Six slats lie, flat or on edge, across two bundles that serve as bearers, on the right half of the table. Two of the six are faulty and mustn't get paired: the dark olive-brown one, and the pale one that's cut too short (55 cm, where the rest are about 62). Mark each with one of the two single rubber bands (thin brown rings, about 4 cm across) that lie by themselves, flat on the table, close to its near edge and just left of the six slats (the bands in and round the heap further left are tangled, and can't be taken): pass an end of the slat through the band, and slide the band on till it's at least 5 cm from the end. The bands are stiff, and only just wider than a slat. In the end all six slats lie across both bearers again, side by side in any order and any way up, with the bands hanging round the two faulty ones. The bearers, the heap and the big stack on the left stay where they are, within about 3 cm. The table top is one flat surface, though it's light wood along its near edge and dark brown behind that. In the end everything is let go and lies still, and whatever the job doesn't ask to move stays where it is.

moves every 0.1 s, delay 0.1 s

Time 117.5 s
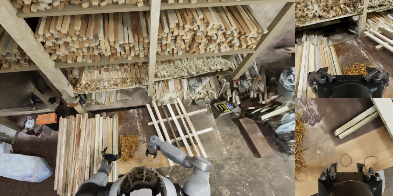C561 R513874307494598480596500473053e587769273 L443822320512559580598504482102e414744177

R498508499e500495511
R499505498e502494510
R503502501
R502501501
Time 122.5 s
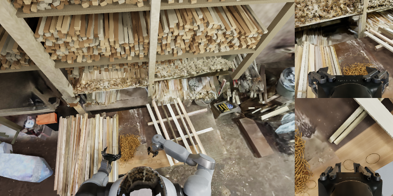C561 R514871313485597482584503445033e593765275 L443822320512559580598504482102e414744177

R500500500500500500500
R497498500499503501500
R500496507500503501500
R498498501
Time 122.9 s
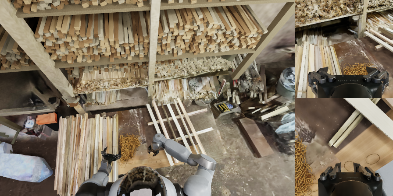C561 R515871312485597482584503445033e594764275 L443822320512559580598504482102e414744177

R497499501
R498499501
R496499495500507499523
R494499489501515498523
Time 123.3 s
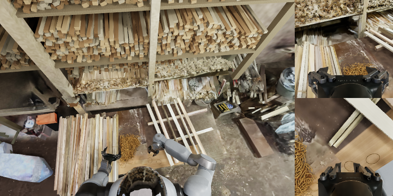C561 R515871312485597482583503444036e594765274 L443822320512559580598504482102e414744177

R493500483500518499517
R494500485500518500505
R496499488500518500500
R496499489500517499500
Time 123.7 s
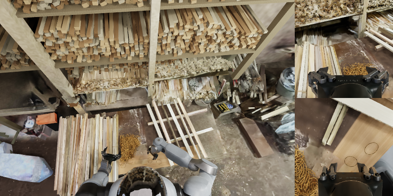C561 R513871307483598488563501422056e595767266 L443822320512559580598504482102e414744177

R496500491500517499500
R495501492500518500500
R496502493500518500500
R497503494499518501500
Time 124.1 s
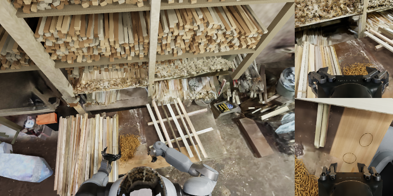C561 R512872305482598492544501410056e595769260 L443822320512559580598504482102e414744177

R497505496499511501500
R498508497500504500500
R498508498
R500509498500501500500
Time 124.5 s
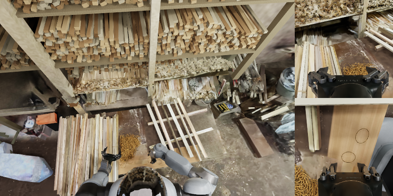C561 R511874304480598494532501405056e594771255 L443822320512559580598504482102e414744177

R500508498e494504492
R500508497499502500500e494505492
R499507498
R499504499
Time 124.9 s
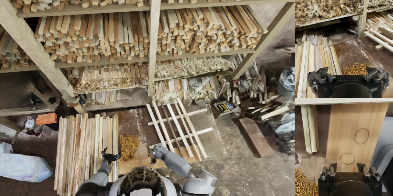C561 R511877303480598494530500405056e592772253 L443822320512559580598504482102e414744177

hold
hold
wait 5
R501504500
R502507500500499500500
